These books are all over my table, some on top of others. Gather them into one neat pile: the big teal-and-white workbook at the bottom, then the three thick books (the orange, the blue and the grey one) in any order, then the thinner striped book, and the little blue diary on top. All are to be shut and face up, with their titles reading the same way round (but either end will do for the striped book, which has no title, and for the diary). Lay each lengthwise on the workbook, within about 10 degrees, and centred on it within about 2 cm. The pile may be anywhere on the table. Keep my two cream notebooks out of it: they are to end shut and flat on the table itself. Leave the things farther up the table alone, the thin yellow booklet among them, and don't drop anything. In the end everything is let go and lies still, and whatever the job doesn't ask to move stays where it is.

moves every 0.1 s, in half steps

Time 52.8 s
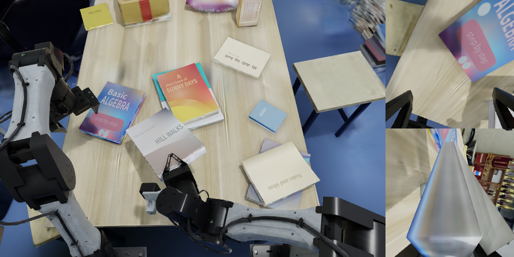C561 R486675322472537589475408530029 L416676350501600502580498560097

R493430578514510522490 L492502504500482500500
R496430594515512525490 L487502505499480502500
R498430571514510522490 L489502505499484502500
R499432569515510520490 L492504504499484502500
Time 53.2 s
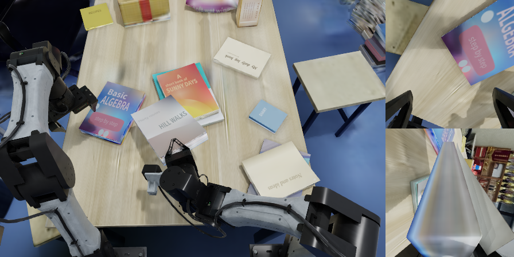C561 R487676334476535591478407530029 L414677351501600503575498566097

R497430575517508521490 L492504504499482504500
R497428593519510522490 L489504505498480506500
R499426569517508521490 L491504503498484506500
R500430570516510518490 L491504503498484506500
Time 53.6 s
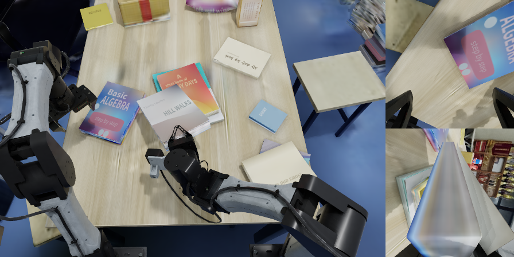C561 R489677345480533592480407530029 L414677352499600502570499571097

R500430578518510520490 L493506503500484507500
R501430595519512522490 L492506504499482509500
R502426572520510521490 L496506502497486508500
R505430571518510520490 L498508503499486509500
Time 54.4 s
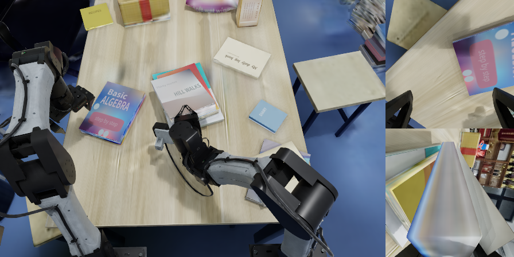C561 R494682365491533594484406532029 L411678352494600500559504580097

R499426555518506517490 L504506508500490507500
R499430555518504517490 L506508509500492507500
R499432550516504516490 L506508509501494506500
R500434546516504516490 L506506509501494506500
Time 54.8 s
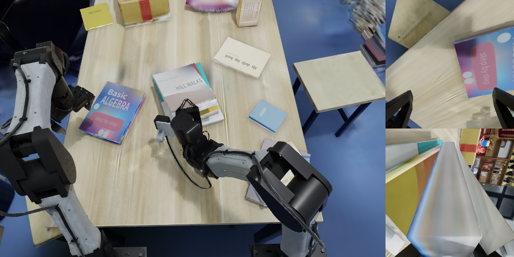C561 R495682370492533594486406532029 L411679352493600499556505583097

R499436540515504513490 L506506509501494506500
R500438536515504513490 L507506507501496506500
R500440536515504513490 L505506506
R501442537514504512490 L502506501501496503500
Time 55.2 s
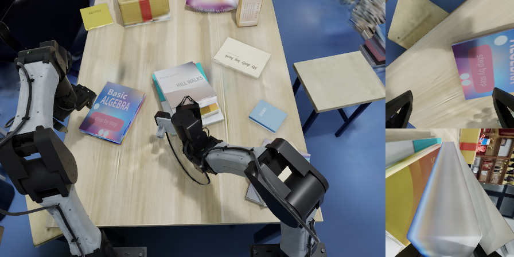C561 R495683374493533594487406532029 L412679353490600500554505584097

R504442537515504510490 L501506498
R503442531515504510490 L502506497
R502442526513502509490 L503506495
R501442523513502509490 L502506494
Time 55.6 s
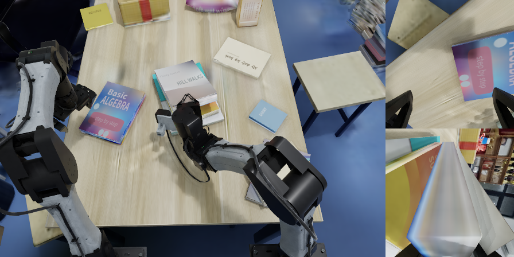C561 R495683375493533594487406532029 L412679354490599500553506585097

R500442522515502510490 L501504496
R501442520515504510490
R501442520513504509490
R499444519513502509490
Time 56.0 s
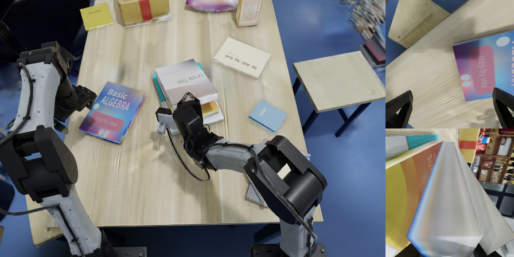C561 R496682377493532595488406531029 L412680353490599499553506585097

R497448515513502509490
R495460507509500508490
R496470499505500506490
R497478498504500505490
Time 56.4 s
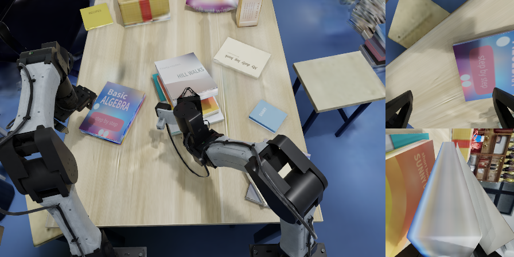C561 R496678379493529596490405528029 L412680353490599499553506585097

R499480497
R499480497
R499482497
R499482497
R499482497
R499484497
R498490499
hold
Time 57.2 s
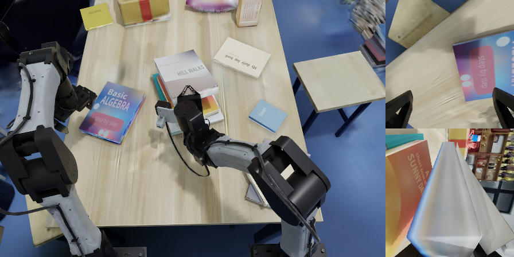C561 R496676379493527596491404527029 L412680353490599499553506585097

hold
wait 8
R499522504500506500490 L517504507501496503500
R496544509500510500490 L534510514501494503500
R496564509498510499490 L548516518501492503500
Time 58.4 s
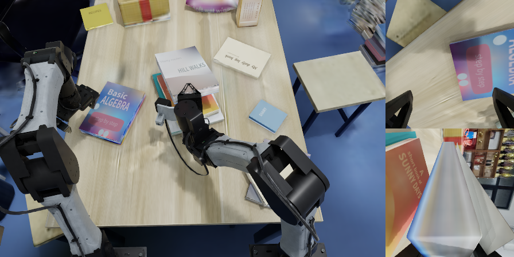C561 R496674380495523597496403523029 L415680354489599500552505585097

R497592505495506494490 L553520519501492503500
R498602496490500490490 L549524517501490503500
R497596493488498489490 L548528515499488504500
R500578490488498489535 L548530515499488504500
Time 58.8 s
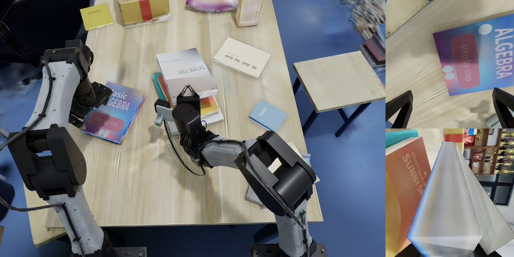C561 R495679382497521598498402521032 L424682358488599503550503586097

R501570488488498489535 L548534515498488506500
R502578487472498484527 L546536514497488505500
R500592486453496477500 L546540514497486505500
R502592482444494479500 L545542516497486505500
